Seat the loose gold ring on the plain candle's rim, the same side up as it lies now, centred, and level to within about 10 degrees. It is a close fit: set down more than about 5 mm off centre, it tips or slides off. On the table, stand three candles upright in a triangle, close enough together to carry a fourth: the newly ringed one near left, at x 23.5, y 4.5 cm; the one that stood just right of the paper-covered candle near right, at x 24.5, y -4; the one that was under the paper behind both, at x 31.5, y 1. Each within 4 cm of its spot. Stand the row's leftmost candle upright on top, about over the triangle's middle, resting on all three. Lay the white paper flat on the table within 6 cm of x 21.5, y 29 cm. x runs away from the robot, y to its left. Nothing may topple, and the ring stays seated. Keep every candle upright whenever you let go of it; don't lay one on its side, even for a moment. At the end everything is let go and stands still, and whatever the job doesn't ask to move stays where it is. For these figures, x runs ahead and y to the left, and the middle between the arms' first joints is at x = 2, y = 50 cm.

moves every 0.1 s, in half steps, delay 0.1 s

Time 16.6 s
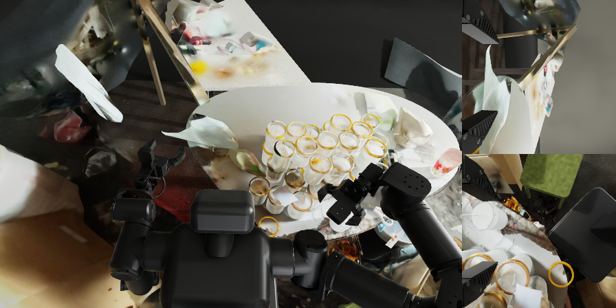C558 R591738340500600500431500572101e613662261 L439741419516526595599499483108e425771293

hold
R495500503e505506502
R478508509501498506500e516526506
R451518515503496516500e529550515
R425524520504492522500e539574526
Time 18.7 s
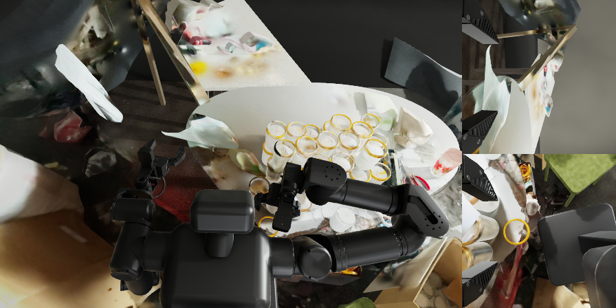C558 R540743341500600500403500523101e624684315 L439741419516526595599499483108e425771293

hold
Re499478494
Re497450484
R504498505
R505496506
R502498504
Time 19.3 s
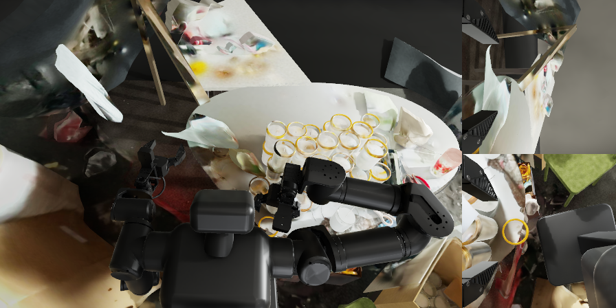C558 R540744341500600500403500523101e624679314 L439741419516526595599499483108e425771293

hold
hold
R500510500500516500500
R498522501500534500500
R499528498500538500500
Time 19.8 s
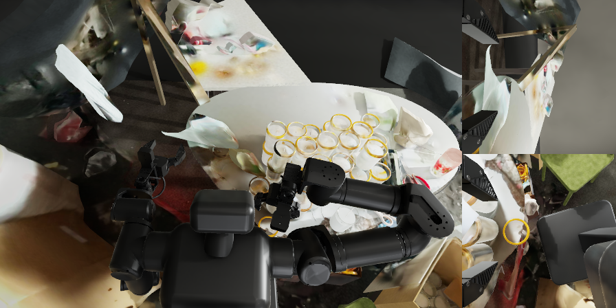C558 R540745342500600500405500531101e624679314 L439741419516526595599499483108e425771293

R501530497500538500500
R499538498500532500500
R500546496499524498500
R501560493497510499500
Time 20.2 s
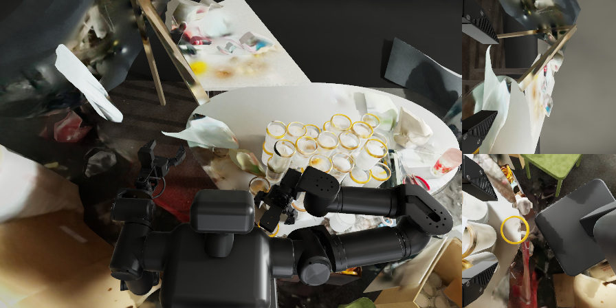C558 R540752342500600501416499554101e624680315 L439741419516526595599499483108e425771293

R500570491
R503572488
R503562488
R501542488e493494519
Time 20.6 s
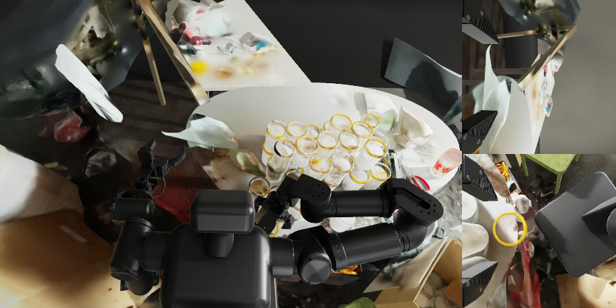C558 R540764343500600502417499556101e623682318 L439741419516526595599499483108e425771293

R503534492e491490518
R504530498
R504526498
R503524496
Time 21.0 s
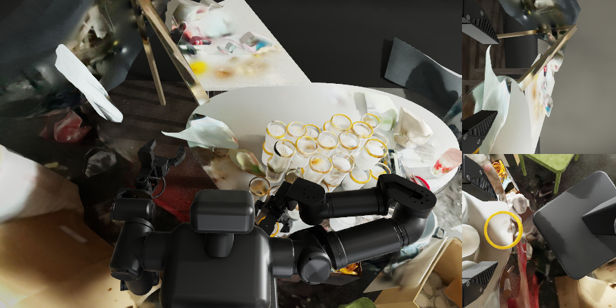C558 R540771342500600501417499556101e622681321 L439741419516526595599499483108e425771293

R501520497
R501518497
R502514499
R502508499
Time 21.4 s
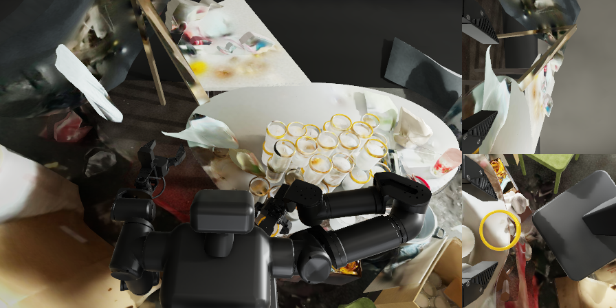C558 R540774341500600501417499556101e621681323 L439741419516526595599499483108e425771293

R502508499
R500510500
R502512499
R502512499
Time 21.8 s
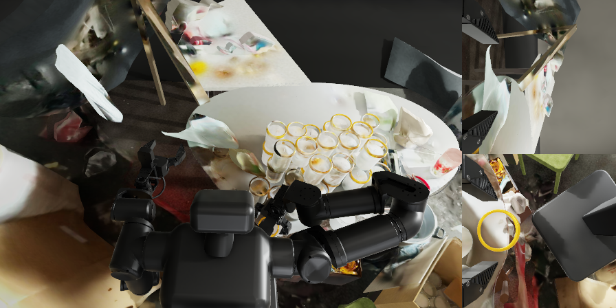C558 R540776342500600500417499556101e621681324 L439741419516526595599499483108e425771293

R502508499
hold
hold
hold
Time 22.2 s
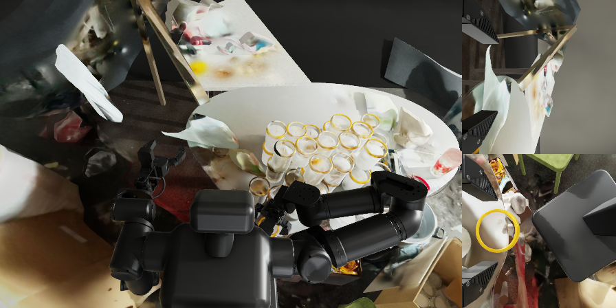C558 R540777341500600500417500556101e620680325 L439741419516526595599499483108e425771293

Re488472512
Re476444520
R504498505e471432523
R504496505e468434520
R504496505e466436517
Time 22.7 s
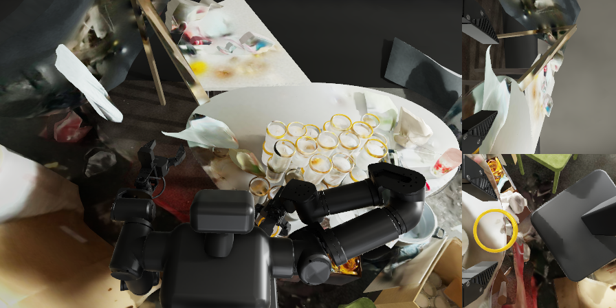C558 R539778341499600499418499557101e616671328 L439741419516526595599499483108e425771293

R504498505e463436516
R504498505e459438516
R504498505e455440513
R504498505e454442511
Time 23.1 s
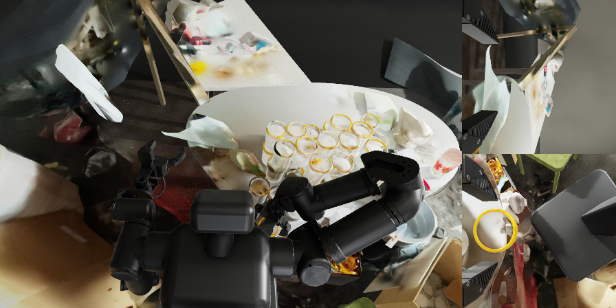C558 R539777341499600500417499556101e609659331 L439741419516526595599499483108e425771293

R504498505e451444508
R506498504e448446507
R506500504e445448506
R506500504e443450505
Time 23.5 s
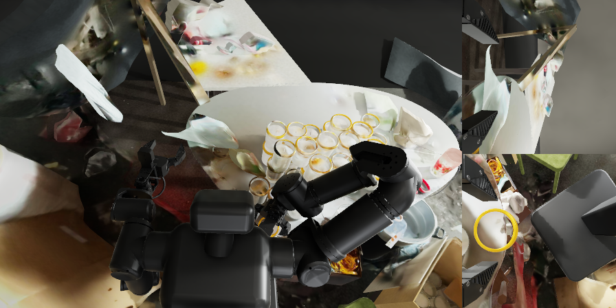C558 R539777341499600500417499556101e599647332 L439741419516526595599499483108e425771293

R504498503e441454502
R504498505e440456500
R504500505e437458499
R506500504e435462498
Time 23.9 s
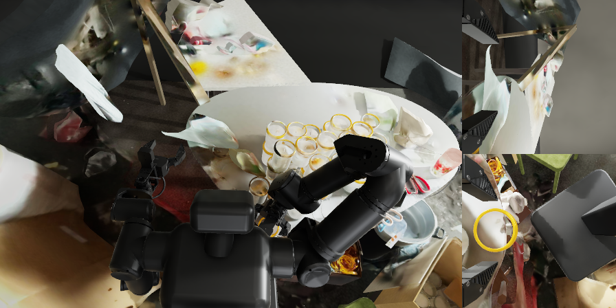C558 R539777341499600500417499556101e587638333 L439741419516526595599499483108e425771293

R505498502e434464496
R506498504e433468495
R504500505e430472494
R506500504e429476495
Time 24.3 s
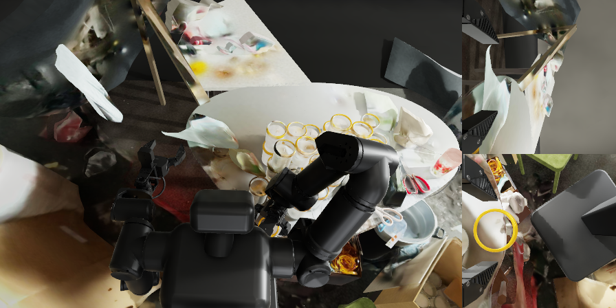C558 R539777341499600500417499556101e574632332 L439741419516526595599499483108e425771293

R506500504e428478493
R506498504e427482491
R506498504e427486491
R504500505
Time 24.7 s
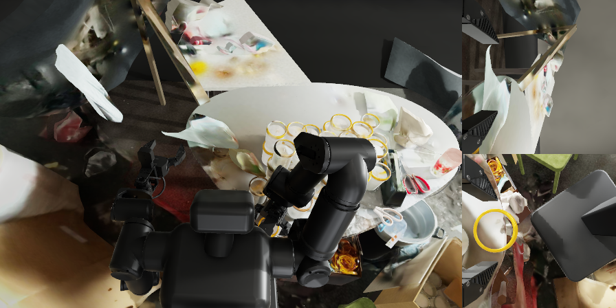C558 R539777341499600500417499556101e560628331 L439741419516526595599499483108e425771293

R504500505
hold
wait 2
R501504502
R501508502
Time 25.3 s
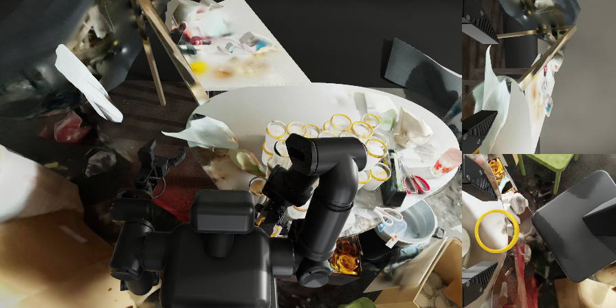C558 R540777341500600500417500556101e556627331 L439741419516526595599499483108e425771293

R502510499e543516519
R502510499e558518519
R493510495
R496510495
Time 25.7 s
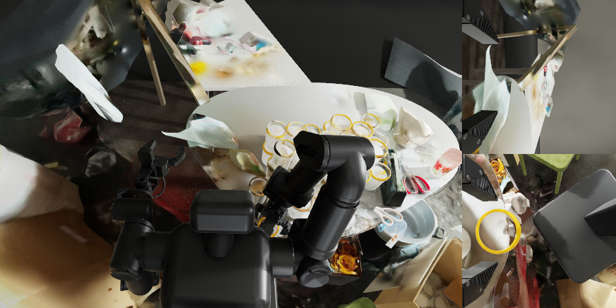C558 R540779342500600501418500557101e562629334 L439741419516526595599499483108e425771293

R498510496e544520519
R499510498e556526520
R490512494
R495508494
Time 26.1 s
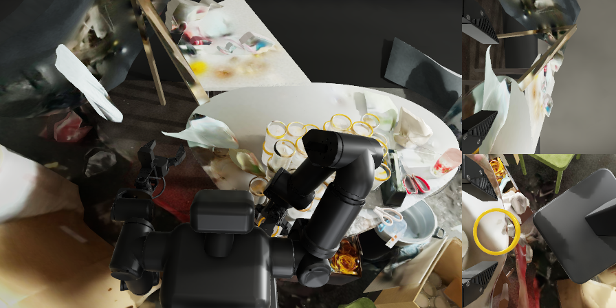C558 R541781342500600501418500557101e569633337 L439741419516526595599499483108e425771293

R497506495e528516511
R499506498e532518511
R494506496
R496502497
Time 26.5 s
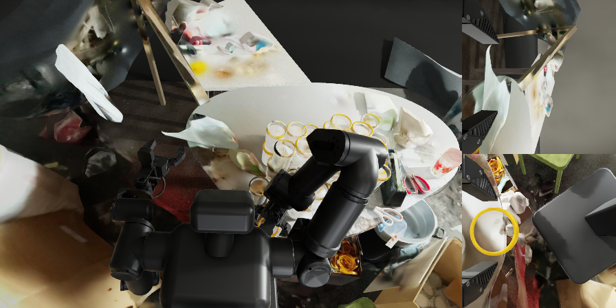C558 R540782342500600500418500557101e572635339 L439741419516526595599499483108e425771293

hold
hold
hold
R497500499500500500471
R497500499500500500471
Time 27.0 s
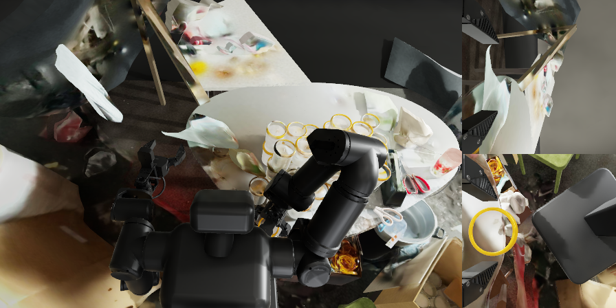C558 R540782342500600500418500557099e573636339 L439741419516526595599499483108e425771293

R499500498500500500476
R501502497500500500489
R501502497500500500488
R501502497500500500488
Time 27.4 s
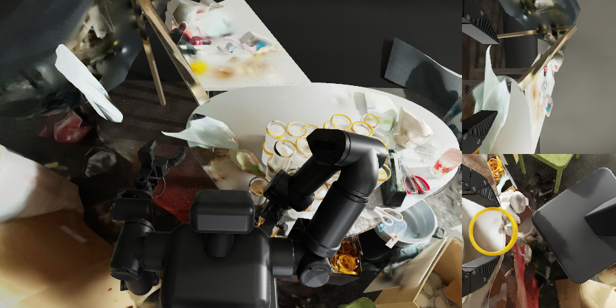C558 R540782342500600501417500556084e573635338 L439741419516526595599499483108e425771293

R501480497
R500458496
R498428501
R498408501
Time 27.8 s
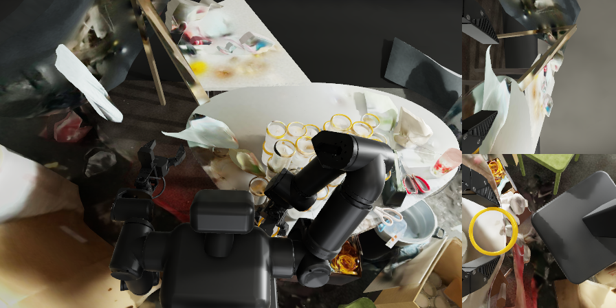C558 R540775340501600499417501556084e576631328 L439741419516526595599499483108e425771293

R496402506503508501490
R496406511505512502490
R497420512505524502490
R499434512505536502490e486482398
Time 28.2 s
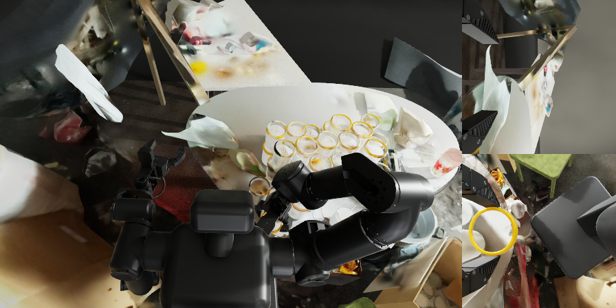C558 R540759339501600498421502561084e581624307 L439741419516526595599499483108e425771293

R503446510504540500490e476484414
R510454511504540498490
R519464511502540499490
R528470513502540499490
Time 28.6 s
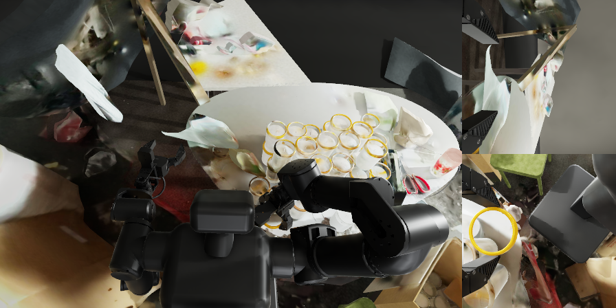C558 R540749340500600499441501581084e578622290 L439741419516526595599499483108e425771293

R538478515502540499490
R546482518502540499490
R553490517502540499490
R557496517502540499490e516510483
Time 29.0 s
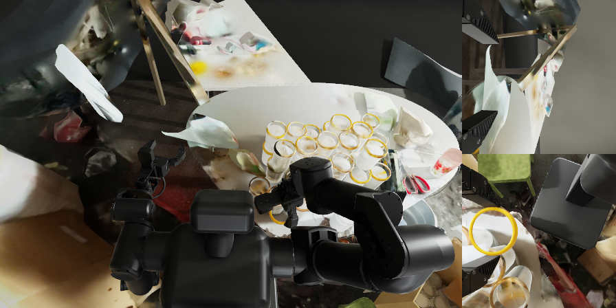C558 R548745342500600499466501594084e577622282 L439741419516526595599499483108e425771293

R559500516500542500490e522510490
R554500516501542502490
R555498513501542502490
R557498512500540500490
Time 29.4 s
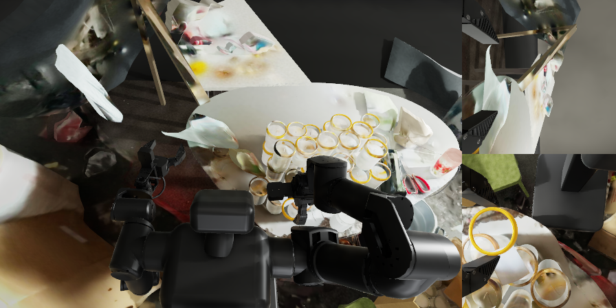C558 R560744345500600500495500600084e580624280 L439741419516526595599499483108e425771293

R559500512500540500490
R559500507500542500490e515506499
R558500505500542500490e517508498
R553500508501540502490
